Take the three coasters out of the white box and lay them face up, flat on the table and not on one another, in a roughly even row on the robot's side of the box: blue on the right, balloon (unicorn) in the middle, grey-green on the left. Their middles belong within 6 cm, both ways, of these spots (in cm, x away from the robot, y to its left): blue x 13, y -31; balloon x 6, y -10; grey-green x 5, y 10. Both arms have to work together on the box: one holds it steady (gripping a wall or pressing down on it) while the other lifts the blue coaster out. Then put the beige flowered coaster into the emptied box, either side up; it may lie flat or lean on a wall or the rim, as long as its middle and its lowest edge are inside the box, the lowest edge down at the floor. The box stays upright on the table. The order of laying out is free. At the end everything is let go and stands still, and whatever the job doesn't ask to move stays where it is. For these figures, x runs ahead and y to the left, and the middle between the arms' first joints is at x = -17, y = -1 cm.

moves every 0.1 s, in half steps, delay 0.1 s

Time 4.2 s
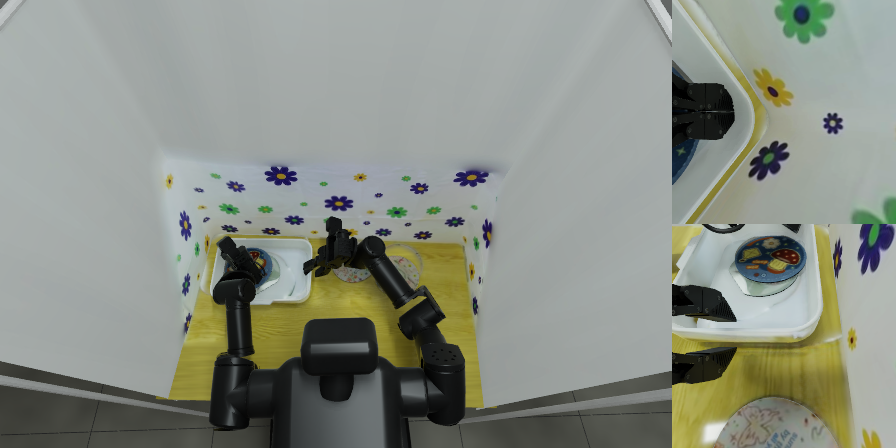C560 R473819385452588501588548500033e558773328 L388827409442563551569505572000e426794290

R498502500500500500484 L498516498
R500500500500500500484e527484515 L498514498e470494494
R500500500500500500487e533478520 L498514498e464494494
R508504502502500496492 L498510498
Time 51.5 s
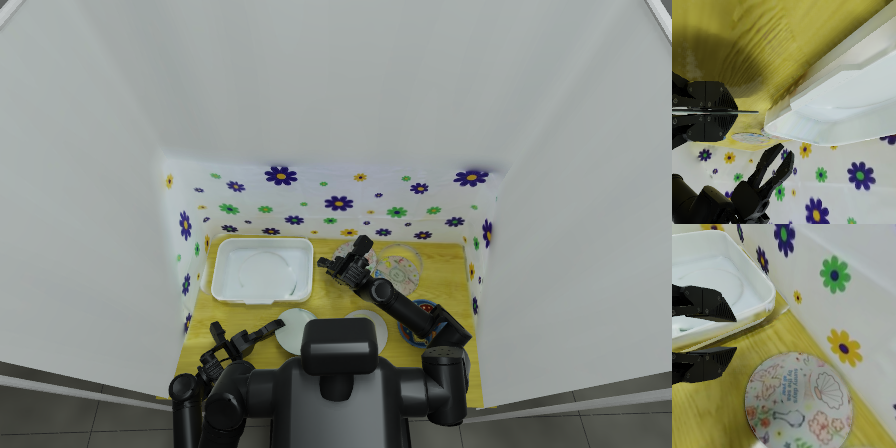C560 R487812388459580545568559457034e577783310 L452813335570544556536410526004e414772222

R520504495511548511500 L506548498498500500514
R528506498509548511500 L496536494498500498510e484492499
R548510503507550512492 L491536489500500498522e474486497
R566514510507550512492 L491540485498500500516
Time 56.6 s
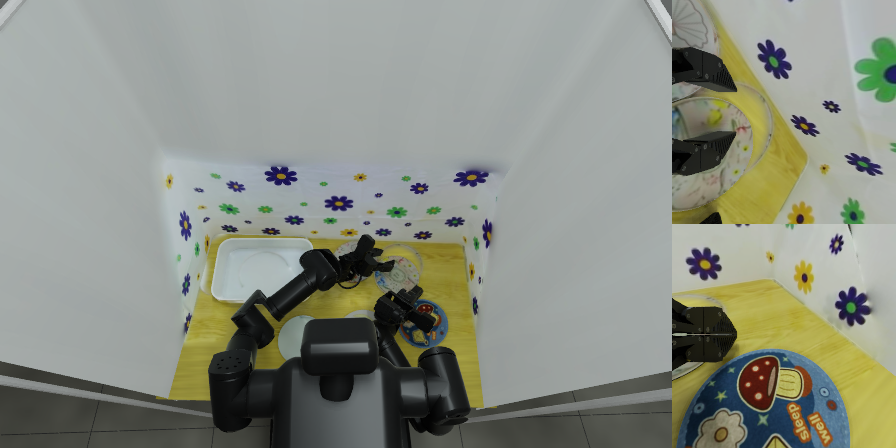C560 R574826370554567552466573441000e562794269 L545824402563564544565488425054e437778323

R500530500 L486536497
R500528500 L494534498
R500518502 L498522498
R500510502 L500512498e492494508
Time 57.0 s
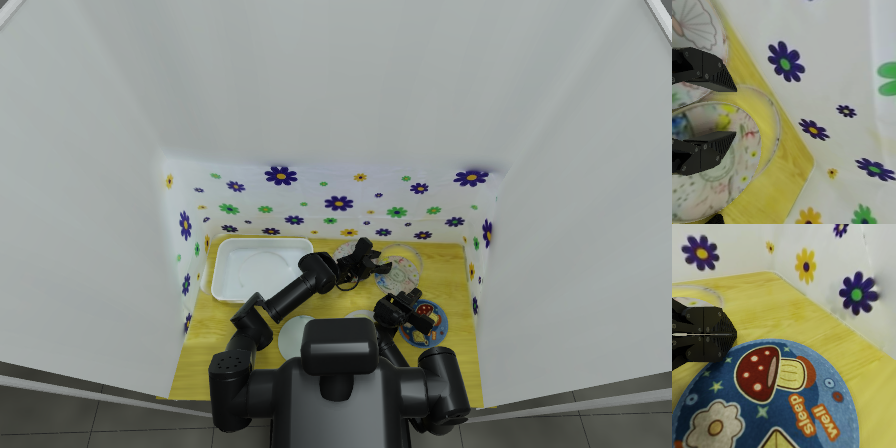C560 R574831370554566552467574441000e562794269 L543830402563564544565489425054e436779322

R498508500 L505506488e490494505
R498508498 L503506482
R498508498 L509504474
R498508498 L514504469
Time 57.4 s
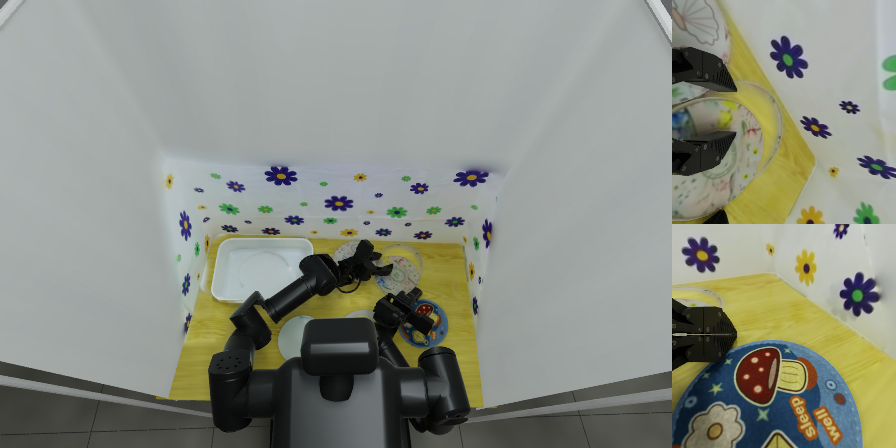C560 R574831370554566553467574442000e562794269 L544830400563564545565489425054e435778322

R498508498 L509504478
R498508498 L505506488
R498508498 L500506494
R498508498 L500504494
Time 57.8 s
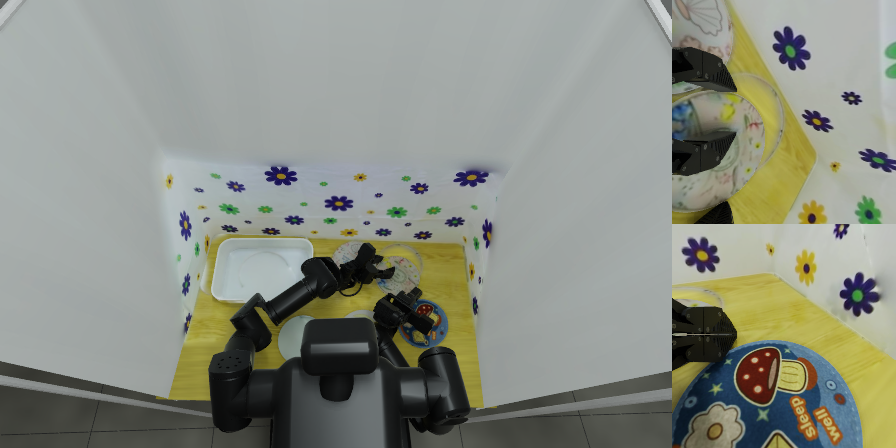C560 R574831370554566553467574442000e562794269 L546830397563564545565489425054e435779321

R498508498 L500504494
R498508498 L500504494
R498508496 L500504494
R498508496 L500504496
R498508498 L500504496
R498508498 L500504496
R498508498 L500504498
R498508496 L500504498
R498508496 L500504498
R498508496 L500504498
R498508496 L500504498
R498508496 L498504498
R498508496
R498508496
R498508496 L502504494
R498508496 L507504490
R498508496 L506504492
R498508496 L504504492
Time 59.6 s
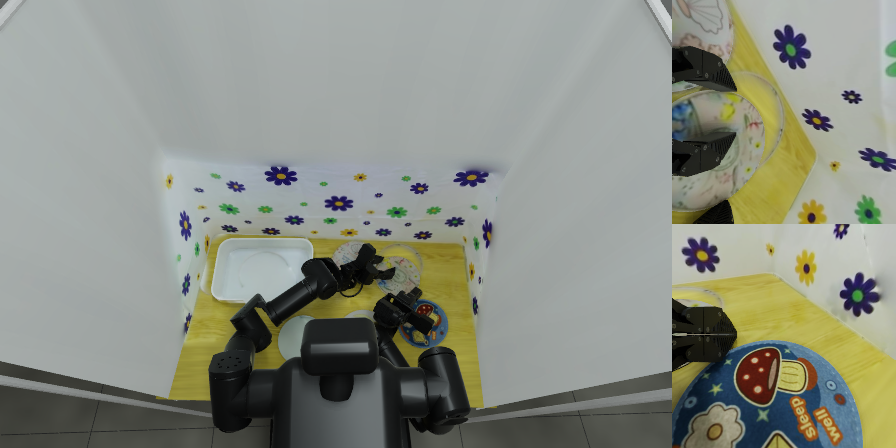C560 R574831370554566553467574442000e562794269 L546830397562564545565489425055e435780321

R498508496 L504504492
R498508496 L504504492
R498508496 L504504492
R498508496 L504504492
R498508496 L504504492
R498508496 L504504492
R498508496 L504504492
R498508496 L504504492
R498508496 L504504492
R498508496 L504504492
R498508496 L504504492
R498508496 L502496494494500496500
R498508496 L500490496490502491500
R496508498 L502474496481502483500
R496508498 L504460498473500475500
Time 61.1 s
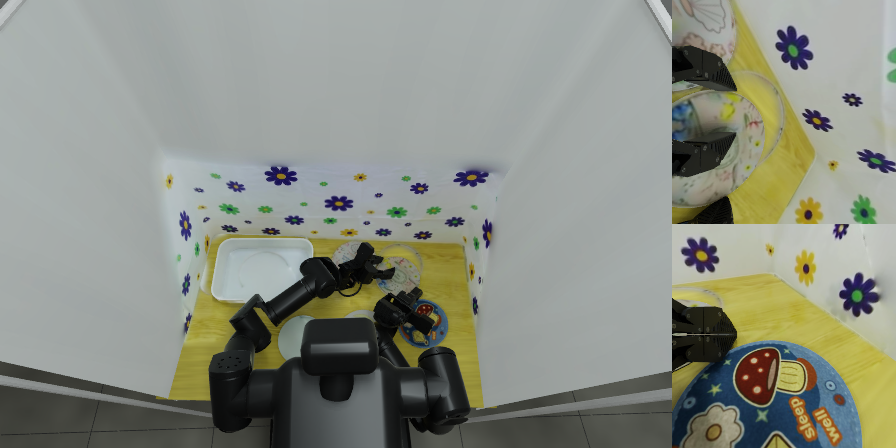C560 R575831370554566553467574442000e562794269 L545830396565564541565482426056e435779321

R496508496 L508446500474500471500
R494508498 L512436503476500471500e487486513
R494508498 L512436499476500471500e489486515
R494508498 L514432499476500469500
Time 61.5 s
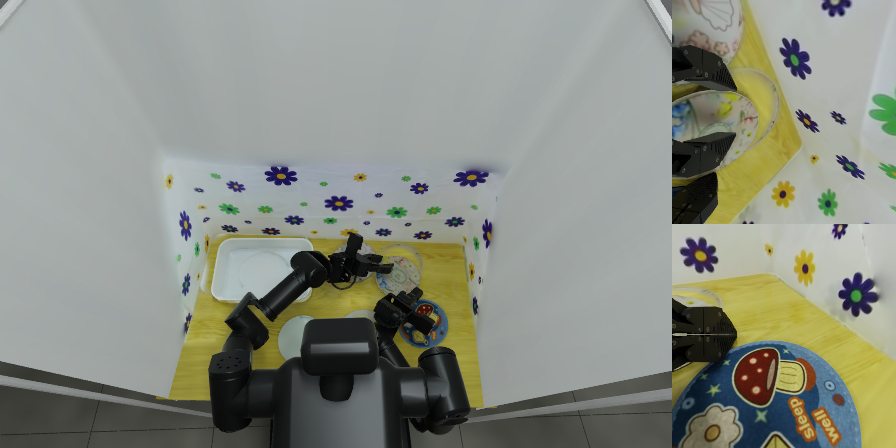C560 R575831370554565552467574442000e562794269 L545821396577557529559454434056e433778322

R494508498 L514436497474500469500
R494508498 L514440495472500470500
R494508498 L517444491472500470500
R494508498 L517446489474500471500
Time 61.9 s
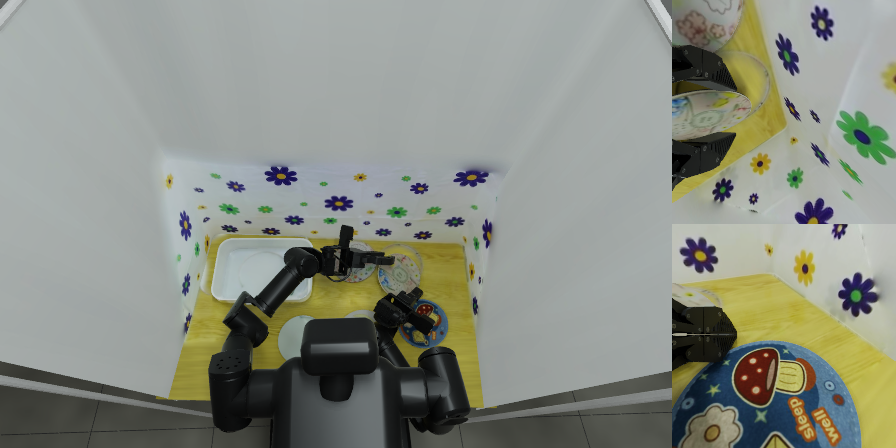C560 R575831370554565552467574442000e562794269 L546810396587544520547430447056e432777324

R494508498 L515456489472500470500e502494506
R494508498 L515460487472500470500e502492508
R492508498 L513472487473502477500
R492508498 L515474487473500477500
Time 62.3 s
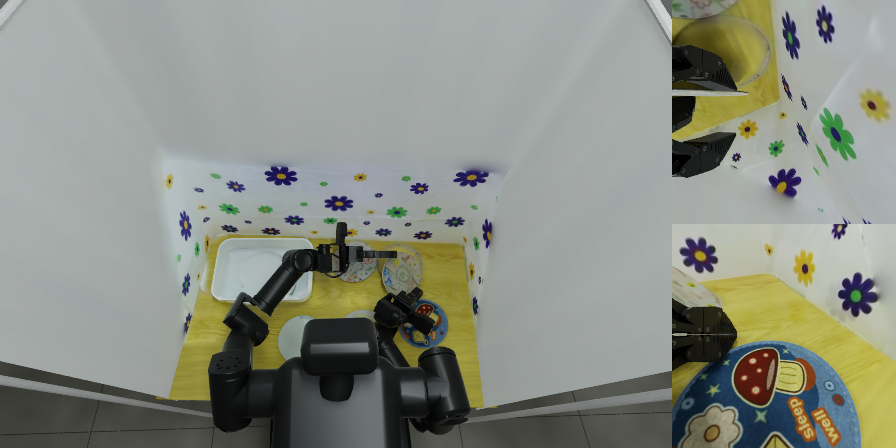C560 R575831370555565552467574442000e562794269 L548802395595529514532413462056e433777324

R494508498 L517474485471500474500
R492508498 L515480483469500474500
R492508498 L511490487473500479500
R492508498 L513494487475500481500e506502498
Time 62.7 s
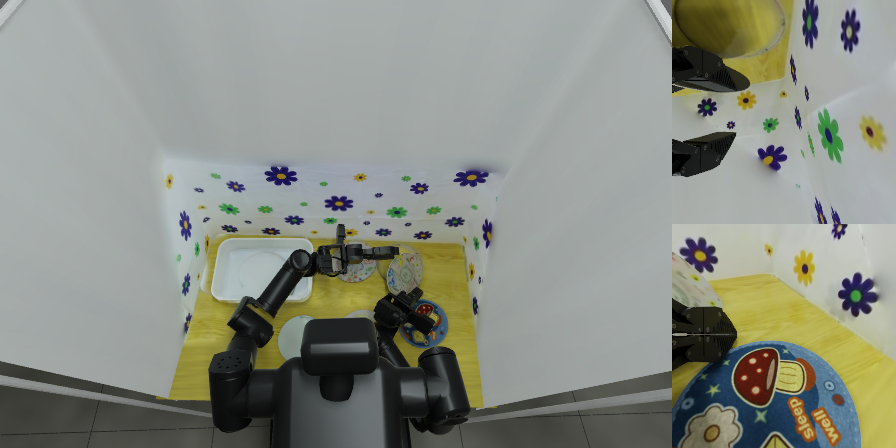C560 R575831370555565552467574442000e562794269 L550795393599510510511402484055e436778323

R492508498 L513500487479498485500e502502498
R492508498 L511504491485498489500
R494508498 L506500500494498494500
R494508498 L506508502504498502500
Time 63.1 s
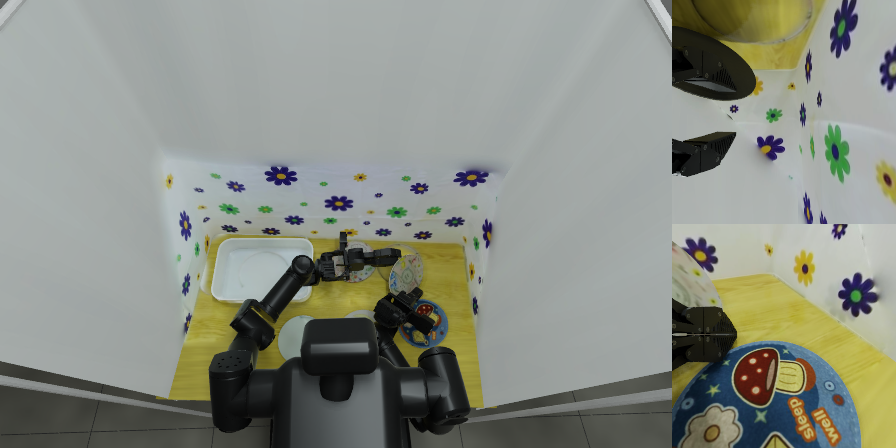C560 R575831370555565552467574442000e562794269 L553796389600502509503400496055e437779322

R492508498 L502518506514498509489
R492508498 L498526506517498513489e483490509
R494508498 L491530510523498519477e475488511
R494508498 L491534510529500524482
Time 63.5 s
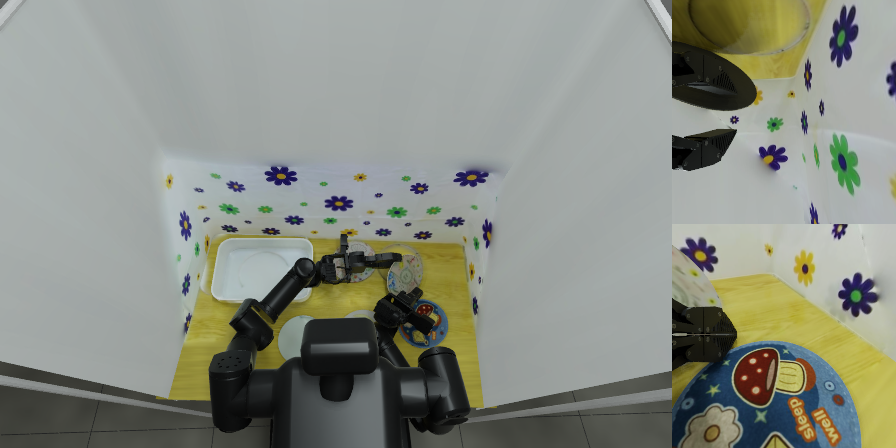C560 R575831370555565552467574442000e562794269 L552803388599511510512402487042e435779322

R494508498 L491528512533500524470
R494508498 L491524516533500526477
R494508498 L491516520533498526473
R494508498 L493508520535498524482
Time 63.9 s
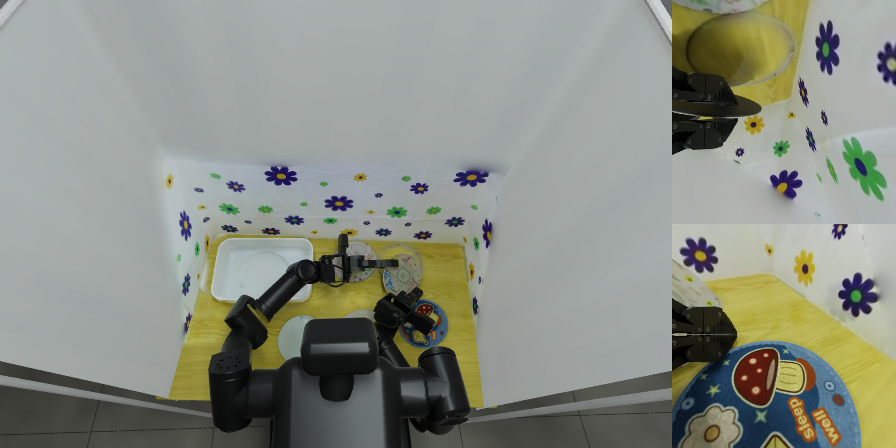C560 R575831370555565552467574442000e562794269 L550811390596525513528409469014e432778323

R492508498 L497494512527500517490
R492508498 L506480504519502511500e485486513
R494508498 L498466508512500505500e481484513
R494508498 L489452511506500502500
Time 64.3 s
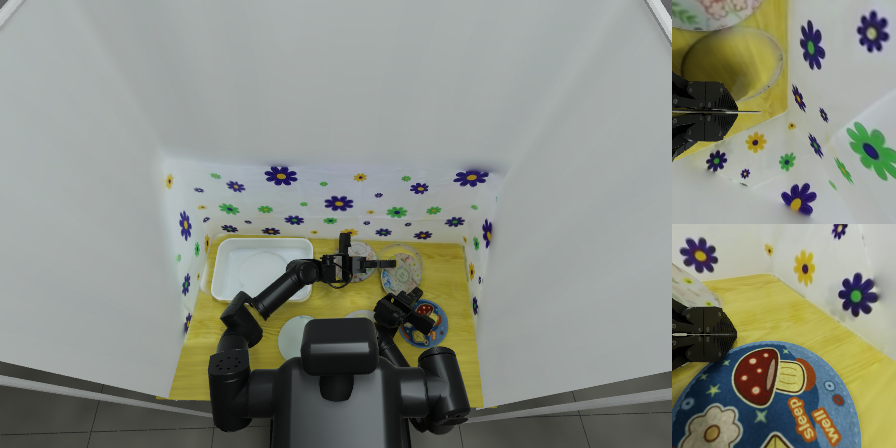C560 R575831370555565552467574442000e562794269 L549813390592535518539419456004e428776323

R494508498 L485442515
R494508498 L485436517506498498497
R494508498 L491456516506498498497
R494508498 L497474512
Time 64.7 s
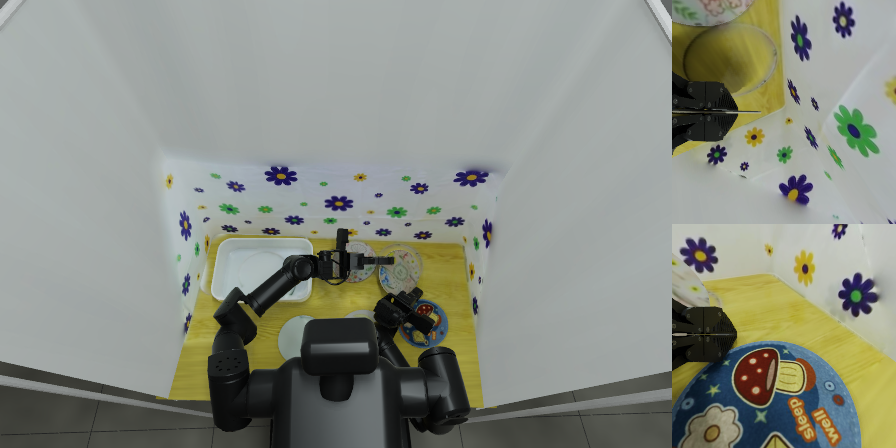C560 R575831370555565552467574442000e562794269 L547805391592536518540420455004e425774324

R494508498 L499484510
R494508498 L499484512
R494508498 L499486512
R492508498 L499486512
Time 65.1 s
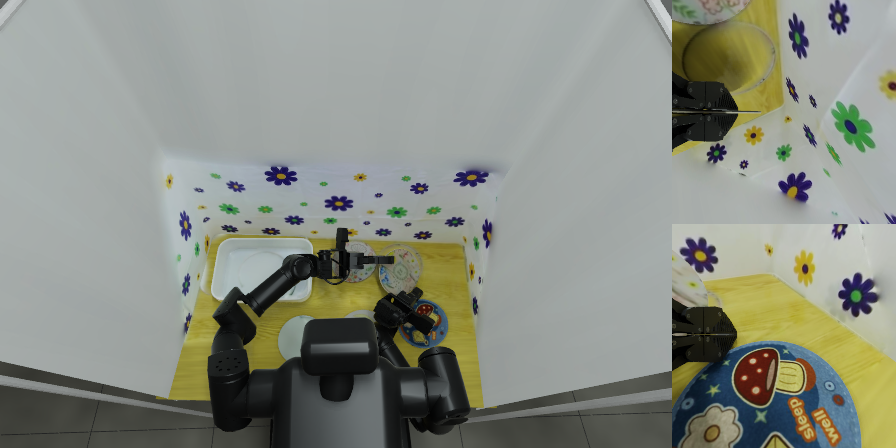C560 R575831370555565552467574442000e562794269 L547805391592535518540420455004e424774325

R494508498 L499488510
R494508498 L500492506
R494508498 L500496504
R494508498
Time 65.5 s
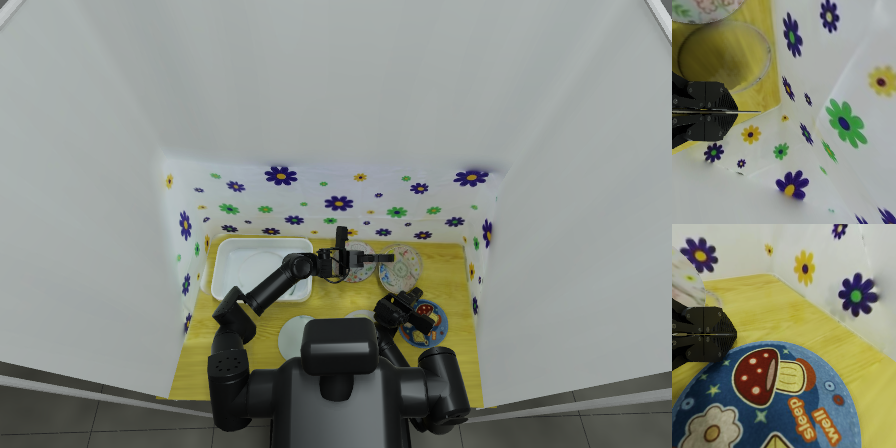C560 R575831370555565552467574442000e562794269 L547803392592535519540420454003e423773325

R494508498
R494508498
R494508498
R496488494 L458484506496502504497
R499470490 L413470511494504508497
R506448492502498500514 L389460524496502508497
R508438494506498500507 L395458518496504508497
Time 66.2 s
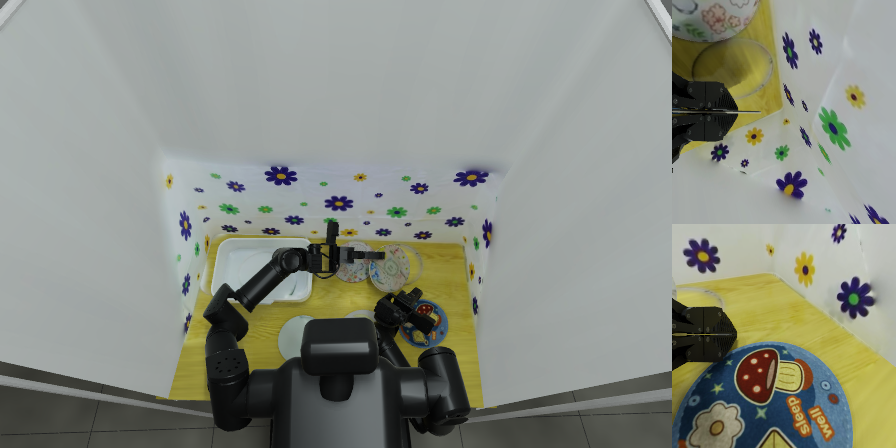C560 R574828369553567552466573440001e563793268 L535800394591538516541420456003e417770326

R500422496514492503515 L397464512493502512497
R494410498520484507511 L395464514491500514497e454468500
R490404495520482507521e525488453 L393470508489498515497e456470496
R490402495520482505516e513488453 L391472510487494515497
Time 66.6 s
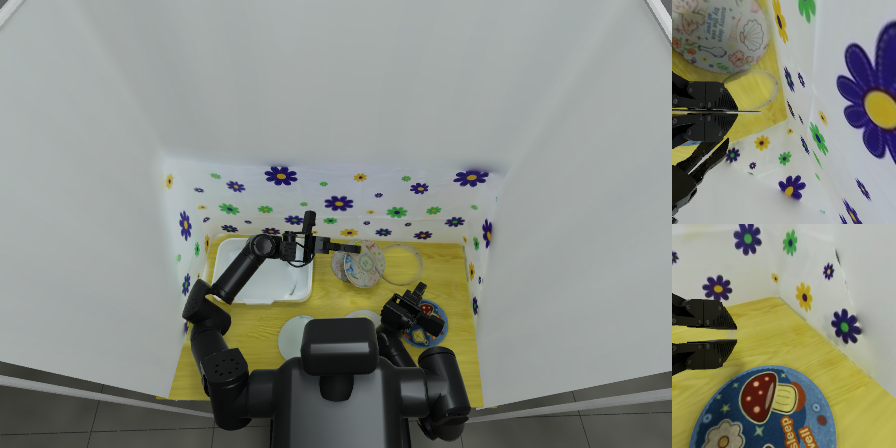C560 R574812368546563562469577445016e569792264 L514793395587547512548422460003e406762326

R494444494512492505511 L387480508485490521497
R502482496 L388484504481488523497
L388486500481488525497
L386492500481488527497
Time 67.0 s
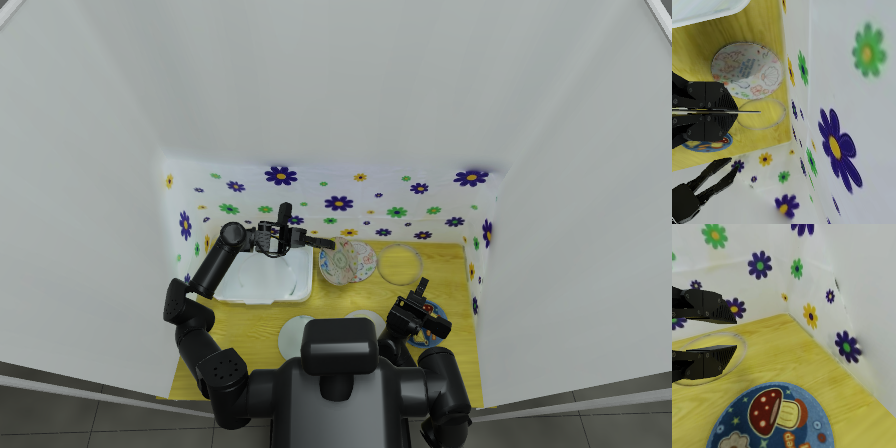C560 R572803368541560569470580448029e570791259 L491788396578561511562426474003e397753325

R502496500 L386490500481490525497
R502496500 L386492500481488525497
L388494500481488525497
L392498498481490525497
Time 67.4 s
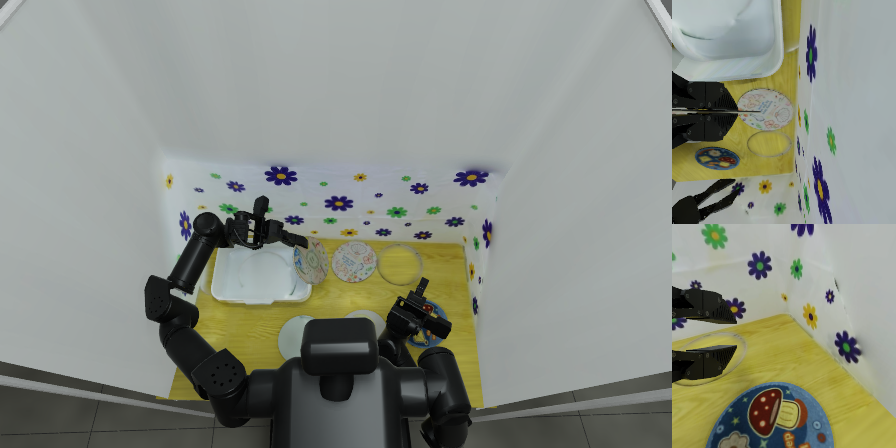C560 R572803368541560569470580448030e570791259 L465786395564577506577437492003e390743325

L416524501485490519497
L438550501489492513497
L468584496494498508497
L490604497
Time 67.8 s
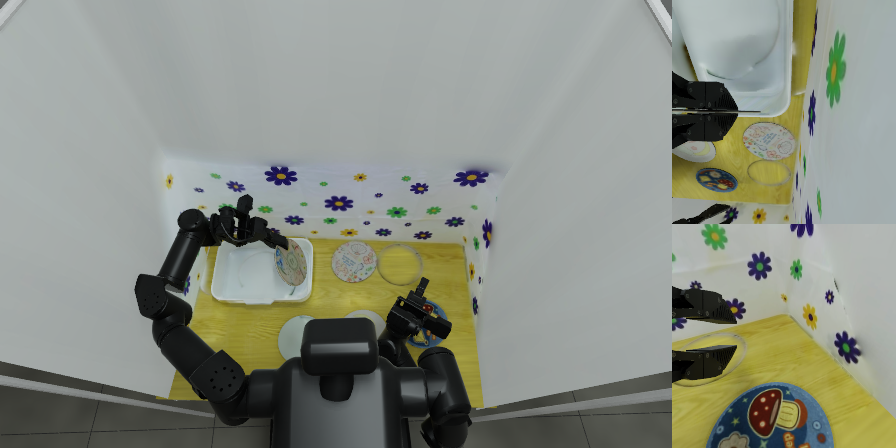C560 R573802368541560569470580448030e570791259 L452792396555583503583445500003e388739325

L504584494
Re492500494 L502554494
Re492500494 L488532497498500498514
L472528494498500500513
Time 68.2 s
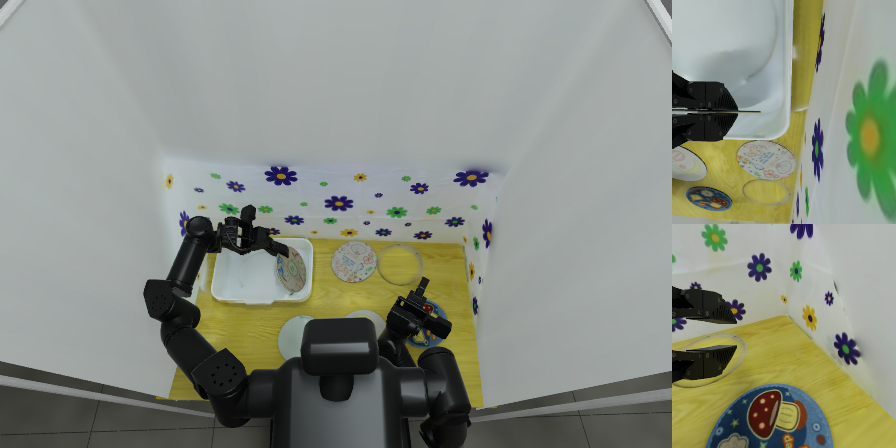C560 R573802368542559569470580449030e569791258 L451808396555584502584445500004e391745325

L454544498500498506529e494494498
L444562497499500510522e496496498
L446566495497500514527
L464558496497500512517
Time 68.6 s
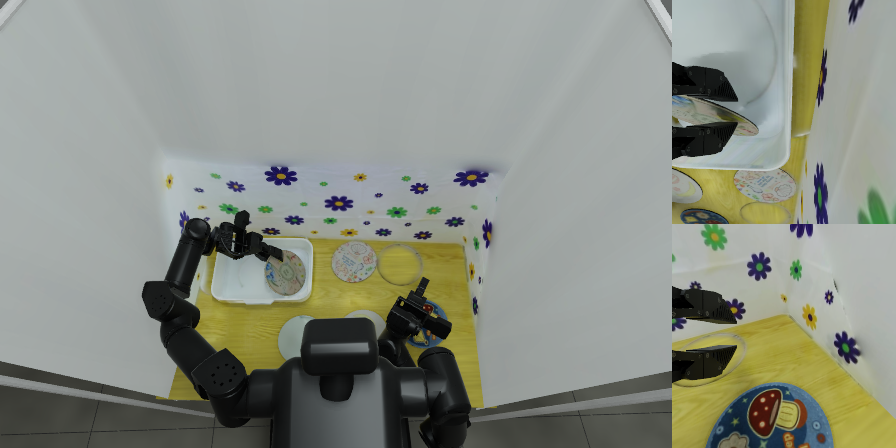C560 R573802368541560569470580448030e569791258 L440818396549587503587451501034e391745325

L474552497499500510511
L474546495499500510500
L478532495497500512500e498492502
L482522495497500512500e496486504
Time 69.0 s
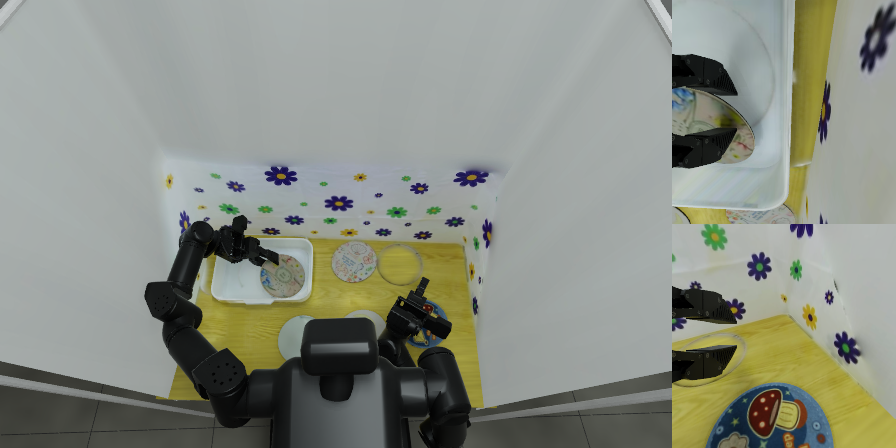C560 R573802368541560569470580448030e569791258 L435826396543590503590457501045e392746325

L480512497499500514500
L484506495499500514500
L496500496500502506500
hold
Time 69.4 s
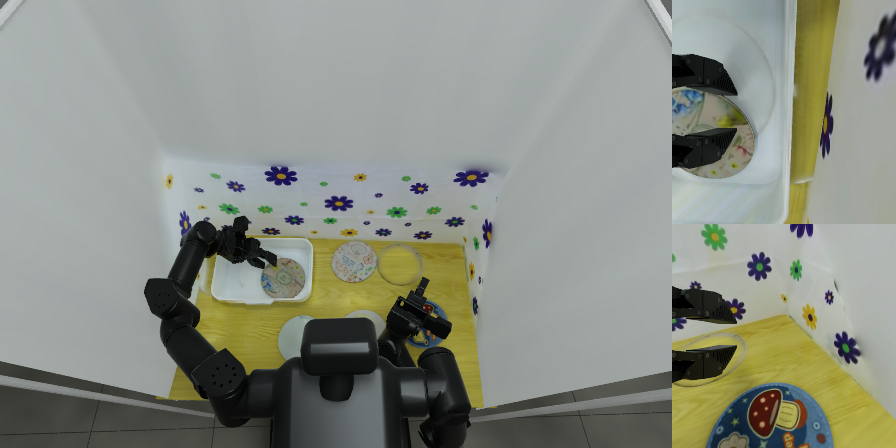C560 R573802368541560569470580448030e569791258 L433828396535594502594465501045e391745325

L498502498
L498502498
L498502496
hold
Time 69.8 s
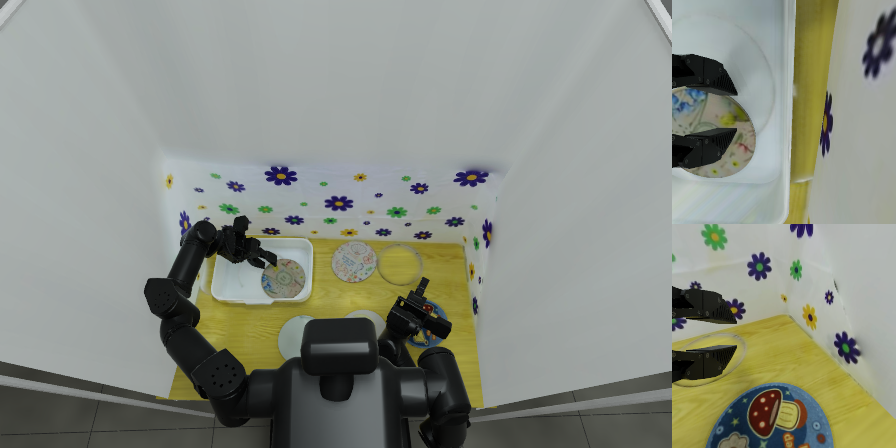C560 R573802368541560569470580448030e569791258 L432828396535594502594465501045e391744325

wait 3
L512464497500500496500
L526428493501500490500
L532410498503500488500
L530408498501500488500
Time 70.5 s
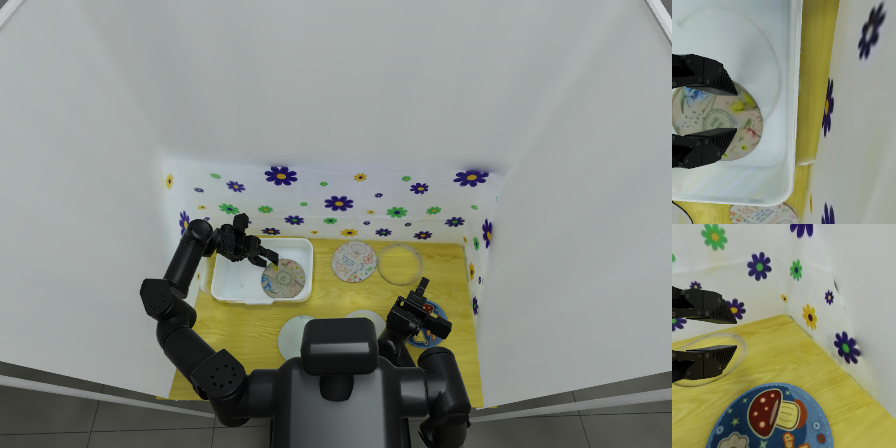C560 R573802368541560569470580448030e569791258 L437817394540591502591460501045e389742324

L530412496501500488500
L528412496503500488500
L516450499
L504486502
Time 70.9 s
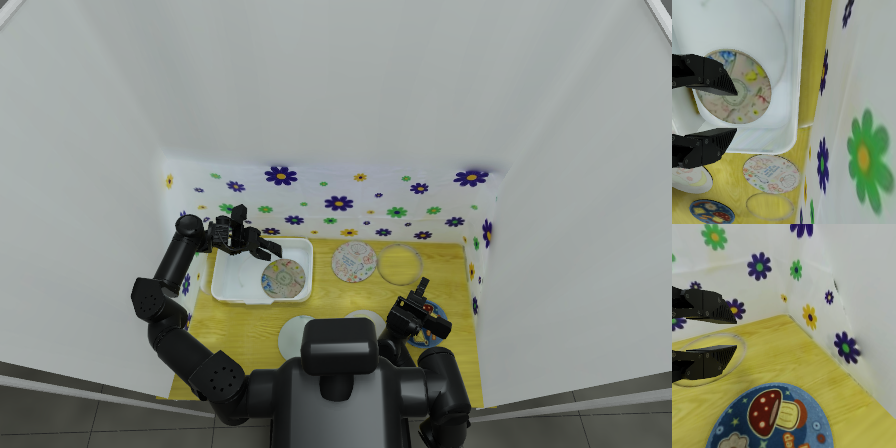C560 R573802368541560569470580448030e569791258 L443801393548588502588452501045e386738322

hold
hold
hold
hold
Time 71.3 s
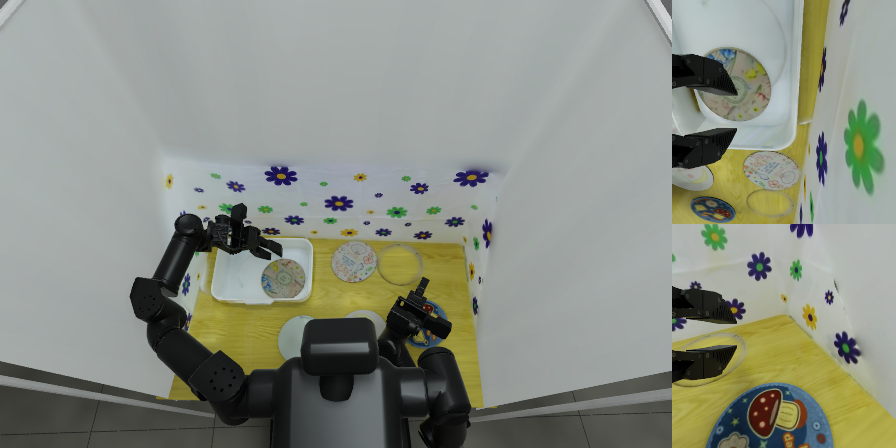C560 R573802368541560569470580448030e569791258 L443801393548588502588452501045e385737322

hold
hold
hold
hold
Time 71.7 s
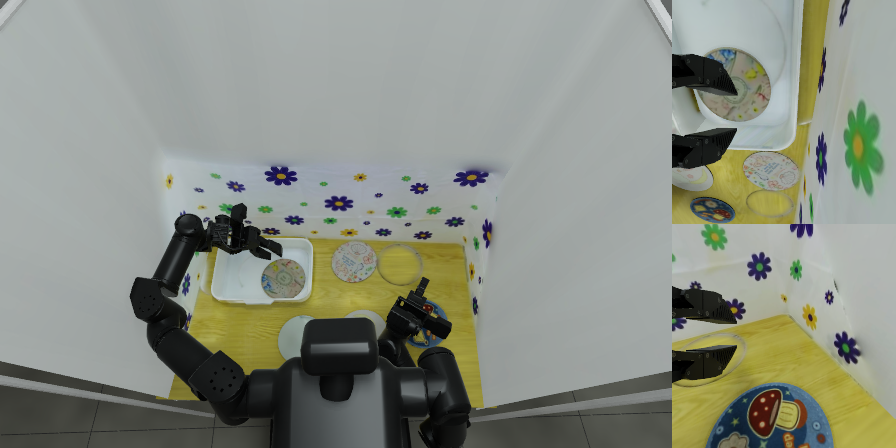C560 R573802368541560569470580448030e569791258 L443801393548588502588452501045e385737322

hold
hold
hold
hold
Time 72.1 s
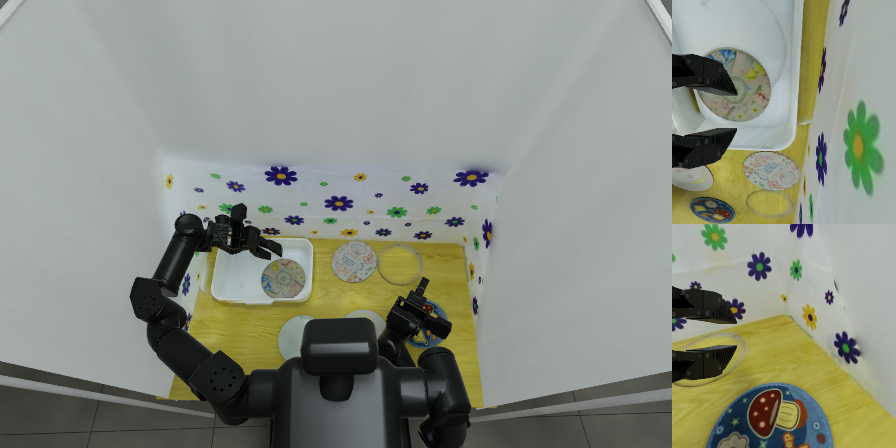C560 R573802368541560569470580448030e569791258 L443801393548588502588452501045e385737322

done
